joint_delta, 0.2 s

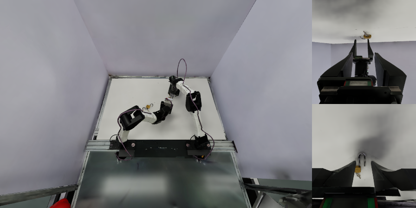R joints 20 144 125 -56 12 36, 497 -138 25, 32 -10 -94, -30 -95 0, 51. L joints -59 113 55 34 -37 -15, 332 -67 82, 89 -33 -31, 34 94 0, 50. Camera -198 40 992, 52 0 -86, 0 -100 1

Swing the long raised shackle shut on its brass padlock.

R502497486504503501499
